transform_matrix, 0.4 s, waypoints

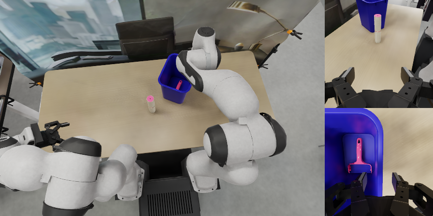R 485 -216 276, -2 -1 -100, -47 -88 1, 45. L 210 452 304, 33 -75 -57, -91 -41 1, 80. Camera -37 3 1193, 35 -2 -94, -10 -100 -2
right matrix: 0.884 -0.467 -0.016 0.485 -0.467 -0.884 -0.005 -0.216 -0.011 0.012 -1.000 0.276; gripper: 0.045
left matrix: 0.239 -0.912 0.334 0.210 -0.517 -0.411 -0.751 0.452 0.822 0.007 -0.570 0.304; gripper: 0.080

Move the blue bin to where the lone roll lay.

right matrix: 0.887 -0.461 -0.007 0.487 -0.461 -0.887 0.003 -0.215 -0.008 0.001 -1.000 0.229
left matrix: 0.229 -0.915 0.331 0.210 -0.516 -0.402 -0.757 0.451 0.826 0.002 -0.564 0.304
